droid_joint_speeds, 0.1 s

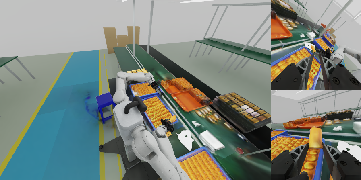R joints -52 -32 6 -131 64 -7 -58, 426 -72 151, 91 26 -32, 22 -96 -15, 40. L joints 155 20 -148 -90 -98 38 -57, 442 160 332, 13 -91 -40, -71 -37 60, 21. Camera -131 -337 1024, 34 67 -67, 89 -45 0

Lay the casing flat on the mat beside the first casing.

[-0.77, 0.72, 0.59, -0.29, 0.70, -0.14, -0.01, 1.00, 0.00, 0.00, 0.00, 0.00, 0.00, 0.00, 0.00, 0.74]
